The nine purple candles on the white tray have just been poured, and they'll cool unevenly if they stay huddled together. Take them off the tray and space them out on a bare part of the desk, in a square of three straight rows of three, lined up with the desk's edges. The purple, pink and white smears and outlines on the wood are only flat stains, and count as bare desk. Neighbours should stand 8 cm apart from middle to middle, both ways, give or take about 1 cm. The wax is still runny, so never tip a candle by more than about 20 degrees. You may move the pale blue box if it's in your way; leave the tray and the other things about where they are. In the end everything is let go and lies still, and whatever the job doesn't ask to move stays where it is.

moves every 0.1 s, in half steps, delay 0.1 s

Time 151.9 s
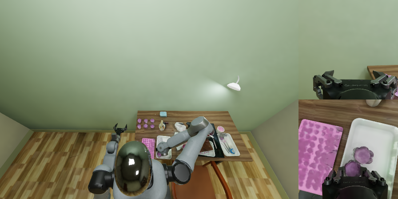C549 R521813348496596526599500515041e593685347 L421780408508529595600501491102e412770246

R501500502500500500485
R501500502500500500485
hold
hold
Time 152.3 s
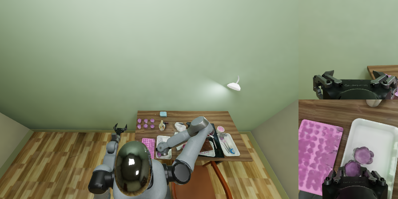C549 R521813348496596526599500515041e593683346 L421780408508529595600501491102e412770246

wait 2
R500468500
R500436500
R475414529500496500490
R454410556501490502490
R434442600505484503490
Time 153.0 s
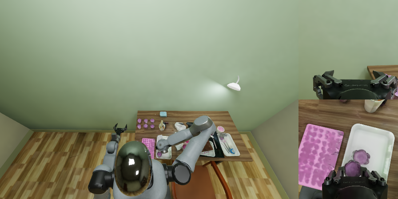C549 R518799352496597524598499518041e593676346 L421780408508529595600501491102e412770246

R430480618504482501490
R442506631502482499490
R451516634503482501490e459514529
R467530631503484501490e463526528
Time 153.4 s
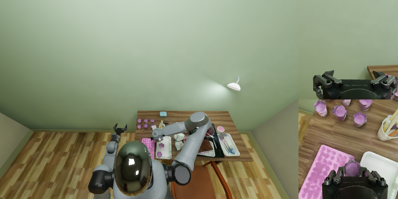C549 R506799376492597524595500532041e585673351 L421780408508529595600501491102e412770246

R471540624502486499490
R484556591502490499490
R489566558
R499558517
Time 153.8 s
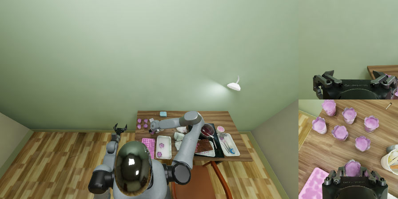C549 R502809394489596525592500539041e579678355 L421780408508529595600501491102e412770246

R499542503
R496520499
R497508497
hold
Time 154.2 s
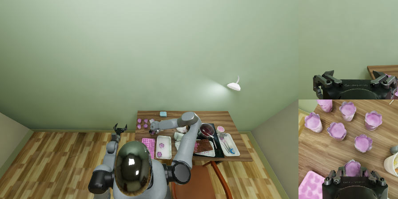C549 R502814395490596524592500539041e576682357 L421780408508529595600501491102e412770246

hold
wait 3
R497500499500498500522
R497500499500498500522
R499500498500498500518
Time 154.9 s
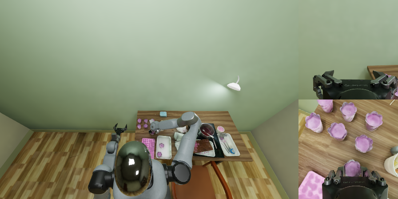C549 R502814395490596525592500540056e576682357 L421780408508529595600501491102e412770246

R500500500500500500506
hold
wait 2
R506466492
R510430484500498500500
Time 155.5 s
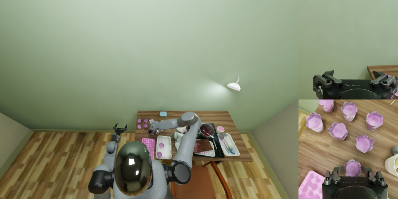C549 R503812394490597524592499540061e579680355 L421780408508529595600501491102e412770246

R533424450503486501500
R556440416505476503500
R576472380503470503500
R577486376504468505500
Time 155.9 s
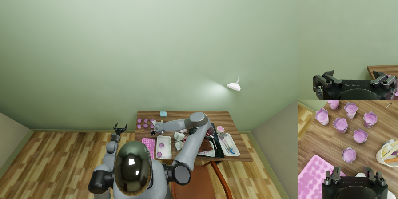C549 R512800381485595527585498553061e593673344 L421780408508529595600501491102e412770246

R578496373502472506500
R576496378502474506500
R555508406501484504500e561492419
R536520432499494503500e530496455
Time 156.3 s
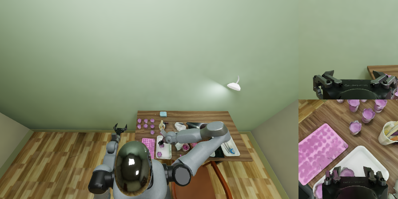C549 R527800359478594526574499568061e610671327 L421780408508529595600501491102e412770246

R517512467
R507504487
hold
hold
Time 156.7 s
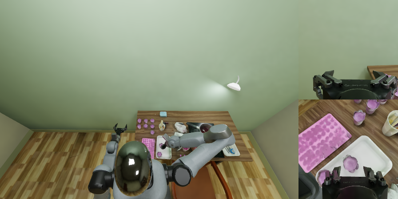C549 R529802355477594525573499569061e612672325 L421780408508529595600501491102e412770246

hold
R492524507
R488548514
R490556514
R491548513
R494530508
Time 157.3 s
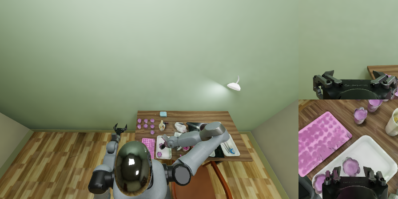C549 R527811357477594525573500569061e608675331 L421780408508529595600501491102e412770246

R497516505
R497506503500500500463
R497502503500500500463
R499500503500500500472
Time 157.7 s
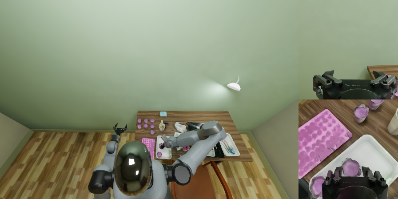C549 R526813358477594525573500569041e607677333 L421780408508529595600501491102e412770246

R499500503500500500484
R498500501500500500484
R498500501500500500484
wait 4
R500470500
R500440500
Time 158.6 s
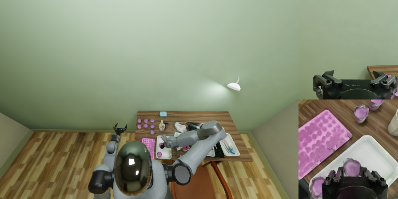C549 R526812358477594524573500569041e606675333 L421780408508529595600501491102e412770246

R470418520
R442414535
R408440560
R391472569
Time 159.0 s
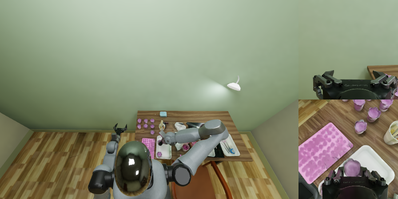C549 R516797364477594524573500568041e602669336 L421780408508529595600501491102e412770246

R387492575
R389496580
R395498589
R401500593
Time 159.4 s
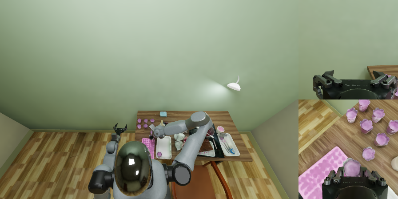C549 R495796378477594524573500569041e583670351 L421780408508529595600501491102e412770246

R421526589e406514548
R440554583e414530541
R476574551
R495580525
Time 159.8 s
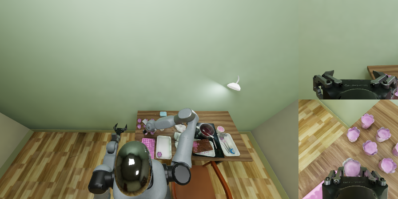C549 R481804393476594525572500569041e568675359 L421780408508529595600501491102e412770246

R503564503
R504542501
R503518503
R503508501
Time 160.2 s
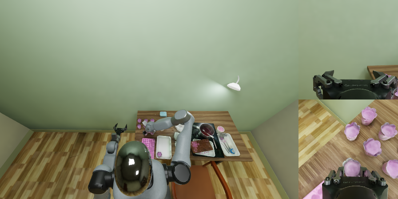C549 R482814394477594525573500569041e564681361 L421780408508529595600501491102e412770246

hold
hold
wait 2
R502500499502500499521
R502500499500500500521
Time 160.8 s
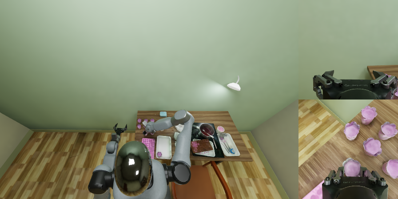C549 R482814394477594525573499569043e564681361 L421780408508529595600501491102e412770246

R501500497500498500518
R503500501500500500506
hold
hold
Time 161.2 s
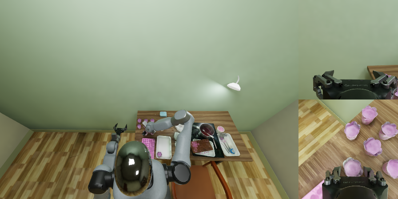C549 R482814394477594525573500569061e566679360 L421780408508529595600501491102e412770246

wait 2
R505466494
R510432486503498501500
R533428450506486505500
R559448413506476506500
R580478385505470509500
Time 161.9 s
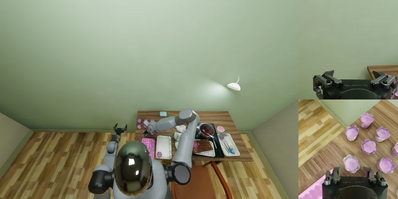C549 R489802386472592527566498575061e576673355 L421780408508529595600501491102e412770246

R581492381504466511500
R584500378504466511500
R585500382504466513500
R584500380502466514500
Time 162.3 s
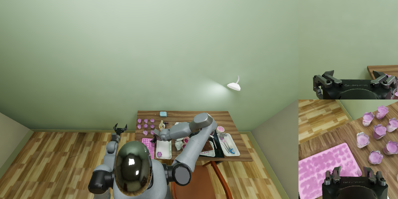C549 R504800364457587523544498590061e597668340 L421780408508529595600501491102e412770246

R586500384502468512500
R581502389501472510500
R578506394501476510500e573500383
R554514418498486507500e551512415
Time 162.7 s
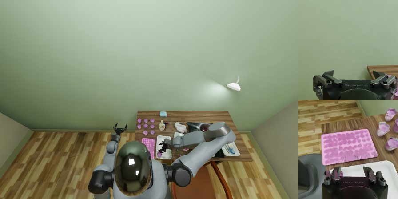C549 R521801342446583514522498598061e612666322 L421780408508529595600501491102e412770246

R533520444497496505500
R513512473
R507506487
hold
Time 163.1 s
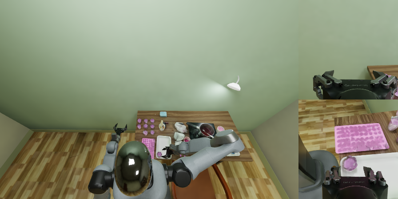C549 R525803335444582512520500598061e617669314 L421780408508529595600501491102e412770246

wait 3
R484522501
R468544504
R469548501
R473542502
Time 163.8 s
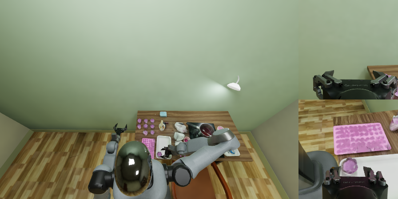C549 R520809336444582512520499598061e616674319 L421780408508529595600501491102e412770246

R484528501
R489516499
R496506501500500500464
R498502501500500500463
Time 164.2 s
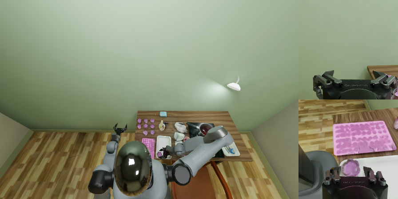C549 R518813336444582512520500598052e613678325 L421780408508529595600501491102e412770246

R499502503500500500472
R498502501500500500484
R500502500500500500484
R500502500500500500484
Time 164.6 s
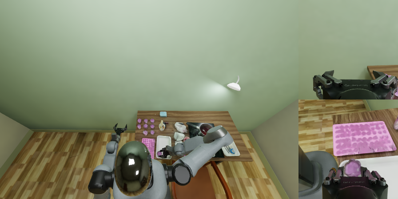C549 R517813336444582512520500598042e613677324 L421780408508529595600501491102e412770246

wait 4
R502468499
R500436500
R457422530501504502490
R419430556501506502490
R391454575504506501490
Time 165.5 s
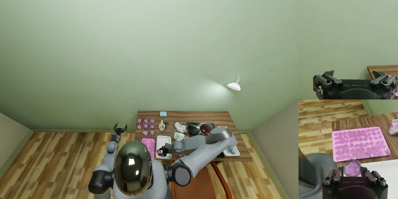C549 R511801342445582513524501597042e611673325 L421780408508529595600501491102e412770246

R383480576503506501490
R383496574501508502490e423538595
R385500583503510501490e421540585
R387500587503510501490
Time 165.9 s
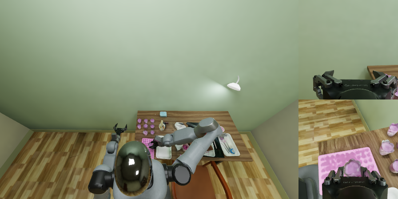C549 R489799357446582518531500595042e597676342 L421780408508529595600501491102e412770246

R390500592503510501490
R399504600503512501490
R407506606502512499490
R425516615502510499490
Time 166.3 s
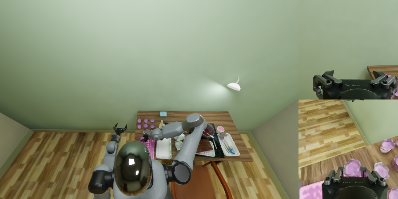C549 R469800376448582522539500592042e581683354 L421780408508529595600501491102e412770246

R439524621503510501490
R466548594500510500490
R479562561500506500490e443530520
R493556523e456520514
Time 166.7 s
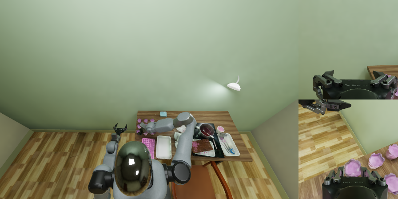C549 R460808394448582525544500590042e568688360 L421780408508529595600501491102e412770246

R500542508
R503522501
R500508500
hold
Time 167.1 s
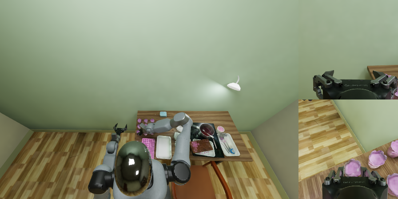C549 R460814395449582526545500589042e564691361 L421780408508529595600501491102e412770246

hold
hold
R499500498500500500521
R499500498500500500521
R499500498500500500517
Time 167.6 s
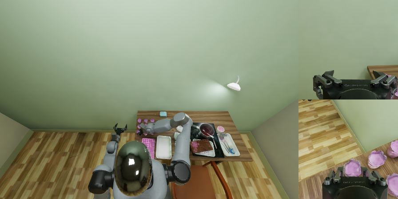C549 R460814395449582526545500590056e564691361 L421780408508529595600501491102e412770246

R500500500500500500505
hold
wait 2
R507468496
R514436491
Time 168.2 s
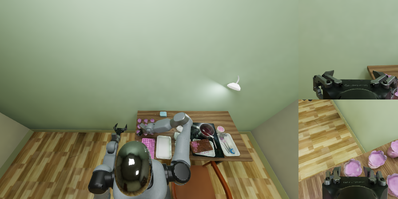C549 R460812394449582525544500590061e567689360 L421780408508529595600501491102e412770246

R540414475502514499500
R561412454503528501500
R575432423499540503500
R580444415499548503500e574482462
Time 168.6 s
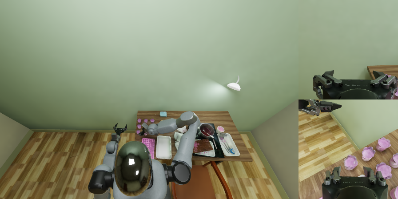C549 R473797389456582537562498579061e578682356 L421780408508529595600501491102e412770246

R577456409497544503500e560490465
R576462414498540501500
R559474434498528501500
R539482448499514503500
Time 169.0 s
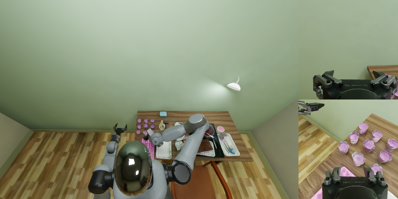C549 R487789373467582548581499558061e588680350 L421780408508529595600501491102e412770246

R520492477498508501500
R507496489
R498496501
hold
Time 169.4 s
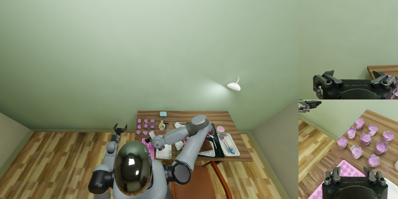C549 R490789370469582548583499555061e591680348 L421780408508529595600501491102e412770246

hold
hold
hold
hold
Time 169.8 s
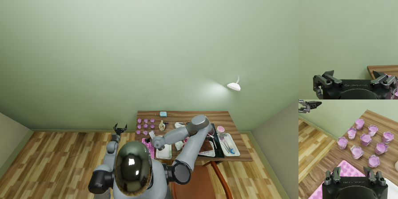C549 R490789370469582548583500555061e591680348 L421780408508529595600501491102e412770246

hold
hold
hold
hold
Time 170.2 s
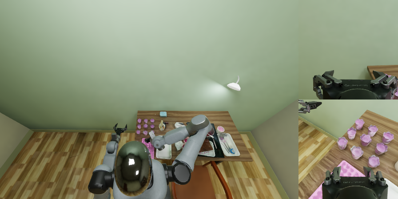C549 R490788370469582548583499555061e591680348 L421780408508529595600501491102e412770246

hold
hold
hold
hold
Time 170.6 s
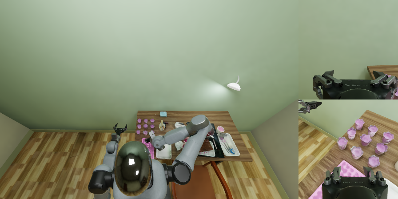C549 R490788370469582548583499555061e591680348 L421780408508529595600501491102e412770246

done
